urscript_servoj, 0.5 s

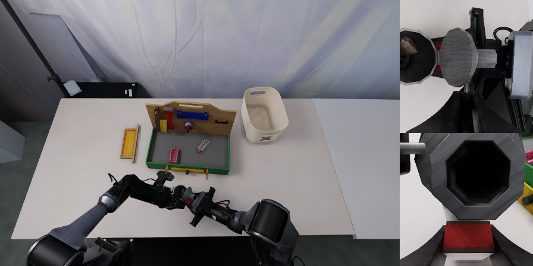R joints 61 109 -19 0 -57 2, 185 18 62, 45 75 -48, 85 -52 -1, 40. L joints -25 82 -36 -60 56 37, 152 52 149, -14 -71 -69, -36 -61 70, 14. Camera -7 -1 988, 48 -3 -88, -2 -100 2
servoj([1.0645, 1.9065, -0.3245, 0.0031, -0.9904, 0.0368]) # right
rq_move(153) # right
servoj([-0.4403, 1.4328, -0.6310, -1.0509, 0.9712, 0.6541]) # left
rq_move(220) # left

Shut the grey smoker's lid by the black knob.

servoj([1.0645, 1.9065, -0.3244, 0.0054, -0.9904, 0.0369]) # right
rq_move(255) # right
servoj([-0.2763, 1.4907, -0.6210, -1.0132, 1.0359, 0.7972]) # left
rq_move(255) # left
